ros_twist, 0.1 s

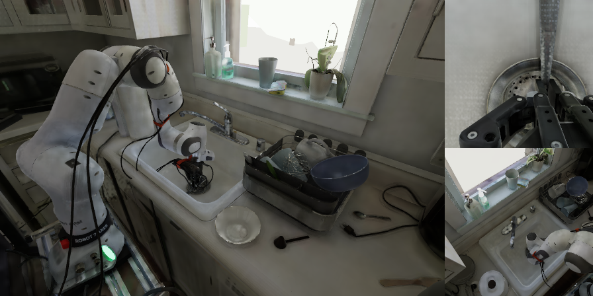R 463 115 -186, -17 -4 -98, -18 98 -1, 10. Camera 2 -584 589, 57 61 -55, 72 -69 -1

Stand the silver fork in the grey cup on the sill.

twist: {linear: {x: -0.003, y: 0.001, z: 0.050}, angular: {x: 0.00, y: 0.00, z: 0.00}}
gripper: {position: 0.000}
